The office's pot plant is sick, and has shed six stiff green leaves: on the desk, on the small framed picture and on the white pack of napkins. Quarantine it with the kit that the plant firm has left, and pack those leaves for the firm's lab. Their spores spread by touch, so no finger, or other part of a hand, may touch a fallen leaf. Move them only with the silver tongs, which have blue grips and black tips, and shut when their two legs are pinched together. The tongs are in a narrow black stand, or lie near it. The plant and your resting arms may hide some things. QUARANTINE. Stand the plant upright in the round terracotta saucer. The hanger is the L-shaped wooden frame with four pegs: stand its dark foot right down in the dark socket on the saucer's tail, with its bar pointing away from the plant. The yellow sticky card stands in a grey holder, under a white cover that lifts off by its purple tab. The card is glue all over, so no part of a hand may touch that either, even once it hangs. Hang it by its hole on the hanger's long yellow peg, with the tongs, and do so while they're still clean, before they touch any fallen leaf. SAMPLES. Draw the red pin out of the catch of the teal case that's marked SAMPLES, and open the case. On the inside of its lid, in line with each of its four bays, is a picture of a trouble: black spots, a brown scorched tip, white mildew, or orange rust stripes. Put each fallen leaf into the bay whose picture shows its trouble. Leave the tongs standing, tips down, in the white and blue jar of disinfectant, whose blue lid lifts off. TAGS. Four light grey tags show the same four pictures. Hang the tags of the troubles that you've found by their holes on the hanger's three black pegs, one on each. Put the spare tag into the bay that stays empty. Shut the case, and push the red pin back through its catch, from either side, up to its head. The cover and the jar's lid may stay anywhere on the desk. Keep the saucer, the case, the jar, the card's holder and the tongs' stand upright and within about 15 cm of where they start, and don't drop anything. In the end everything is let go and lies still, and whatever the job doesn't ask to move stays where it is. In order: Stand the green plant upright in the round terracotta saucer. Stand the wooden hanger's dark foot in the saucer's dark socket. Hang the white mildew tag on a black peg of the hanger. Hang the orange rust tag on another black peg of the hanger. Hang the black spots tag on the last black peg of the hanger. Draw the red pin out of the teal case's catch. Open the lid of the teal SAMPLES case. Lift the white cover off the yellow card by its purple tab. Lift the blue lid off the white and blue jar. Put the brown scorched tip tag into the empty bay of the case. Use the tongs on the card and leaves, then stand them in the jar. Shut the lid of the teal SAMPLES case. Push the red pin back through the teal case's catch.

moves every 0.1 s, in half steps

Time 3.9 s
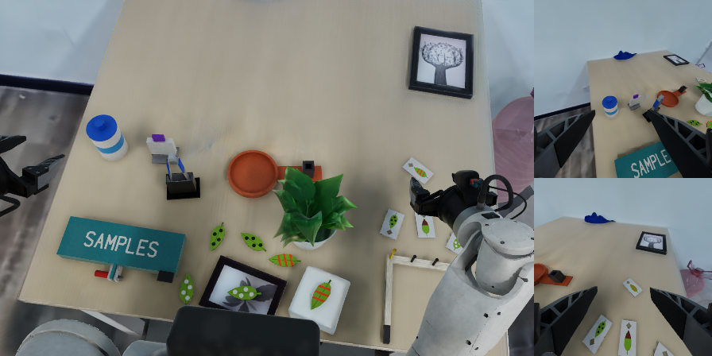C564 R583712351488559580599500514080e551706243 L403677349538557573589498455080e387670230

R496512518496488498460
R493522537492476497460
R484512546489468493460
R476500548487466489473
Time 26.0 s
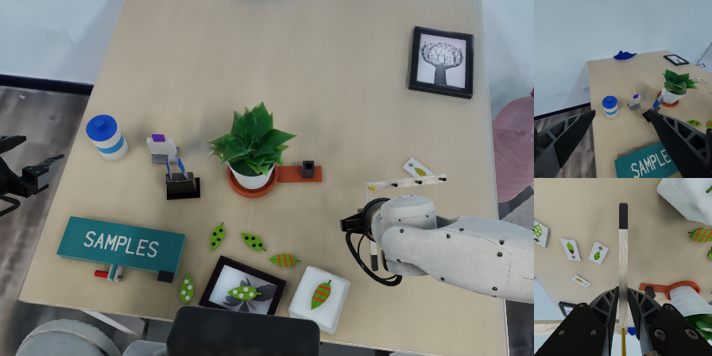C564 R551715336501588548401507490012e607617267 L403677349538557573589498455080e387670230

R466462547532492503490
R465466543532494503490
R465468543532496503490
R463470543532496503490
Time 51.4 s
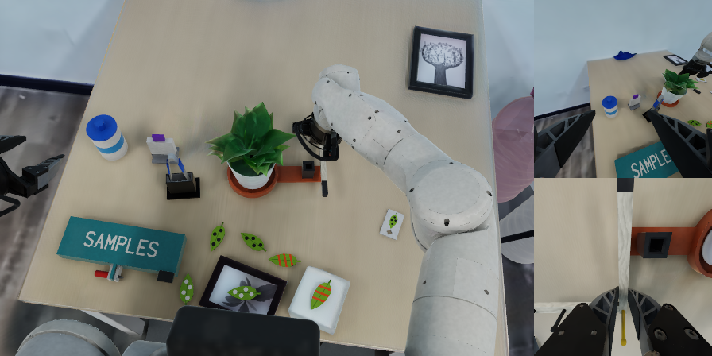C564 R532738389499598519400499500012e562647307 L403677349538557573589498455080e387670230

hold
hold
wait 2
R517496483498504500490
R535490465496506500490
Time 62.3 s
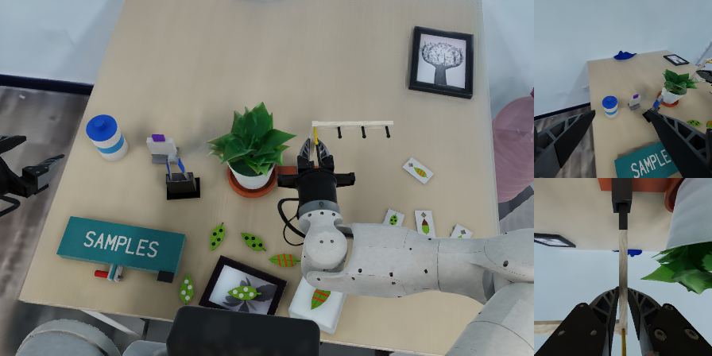C564 R523704371498516599400500498012e591657288 L403677349538557573589498455080e387670230

R504508500
R504502500
hold
hold
R502506500
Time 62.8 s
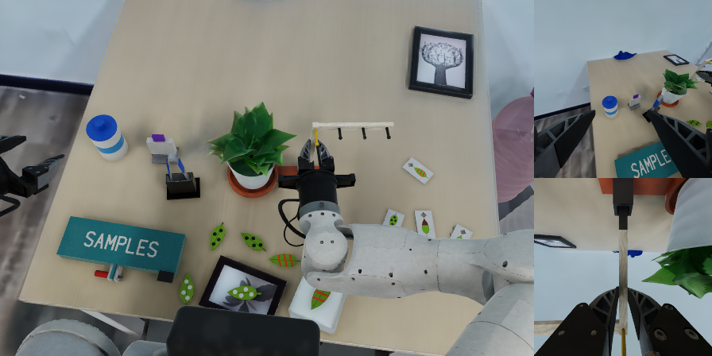C564 R523705371499516599400500499012e590658288 L403677349538557573589498455080e387670230

R502510500
R502514500
R500514500
R500516500
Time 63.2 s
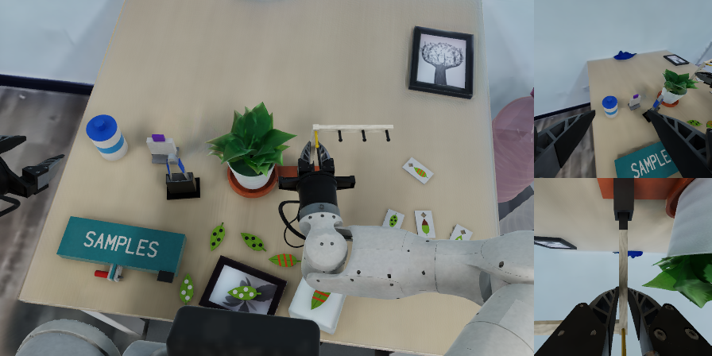C564 R524707371499516599400500499012e590659288 L403677349538557573589498455080e387670230

R500518500
R500516500
R500514500e499516492
R500512500e499516492
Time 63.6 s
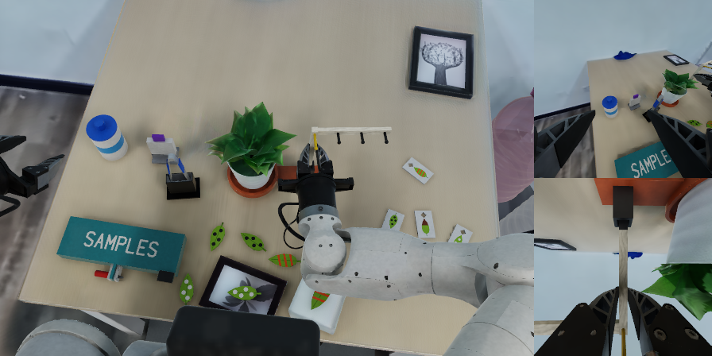C564 R523709371499516599400500499012e589661287 L403677349538557573589498455080e387670230

R502516500
R502514500
R500512500
R500508500
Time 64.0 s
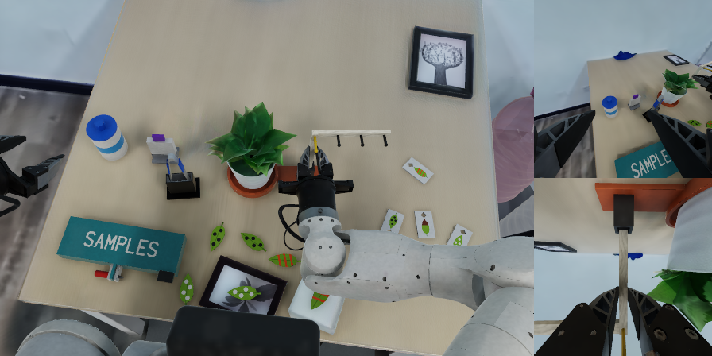C564 R524712371499516599400500499012e589662287 L403677349538557573589498455080e387670230

hold
hold
hold
R500500500500500500520
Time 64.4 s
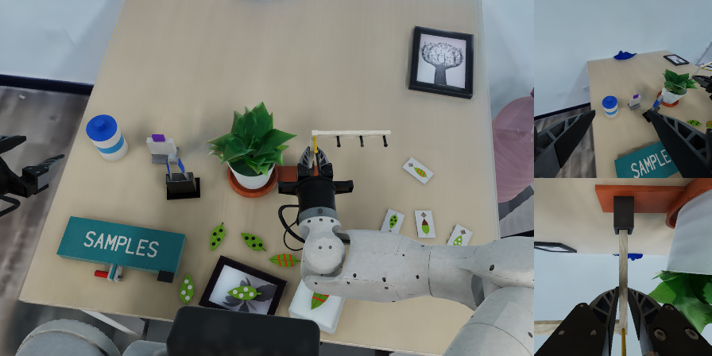C564 R524712371499516599400500499014e589662287 L403677349538557573589498455080e387670230

R500500500500500500520
R500500500500500500515
hold
hold
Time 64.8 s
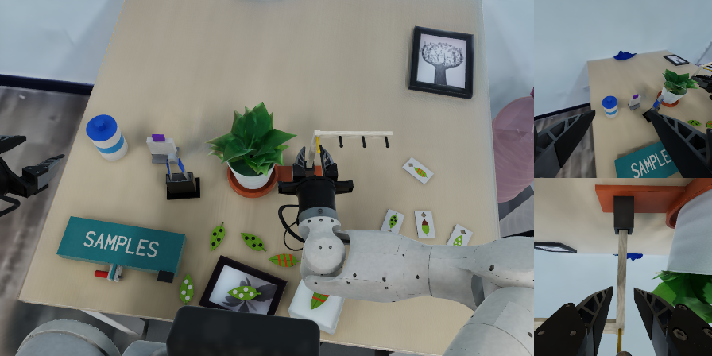C564 R524712371499516599400500499031e589662287 L403677349538557573589498455080e387670230

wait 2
R501496484
R499494466
R502494456
R504496455
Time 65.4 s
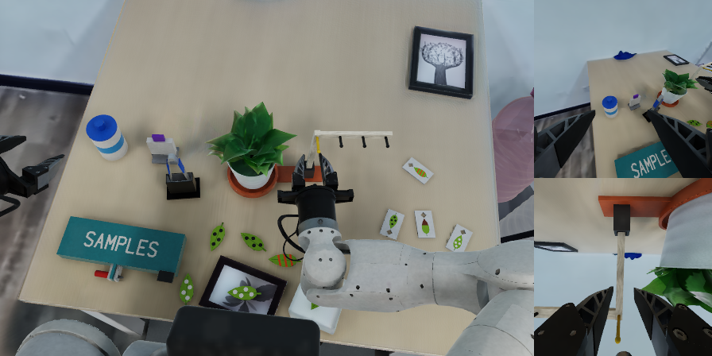C564 R523711364499516599400500499031e590663285 L403677349538557573589498455080e387670230

R504498474
R502498478e512516477
R504496476e514518473
R505504469
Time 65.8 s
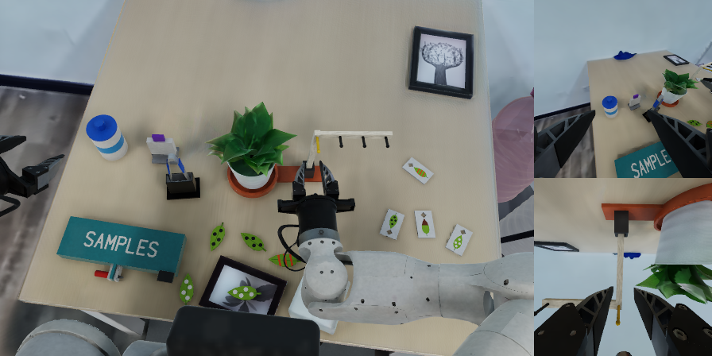C564 R523710359499516599400500499031e593664282 L403677349538557573589498455080e387670230

R504502482
R503500488
R503498488e508512479
R503498486e508516477
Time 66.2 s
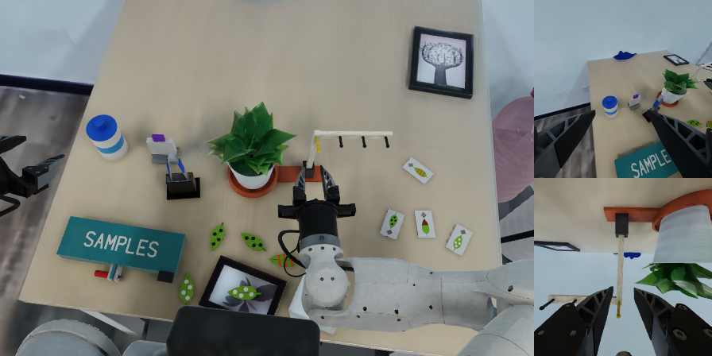C564 R523709357499516599400500499031e594666279 L403677349538557573589498455080e387670230

R505504484
R503502486
R503498488
R503500490
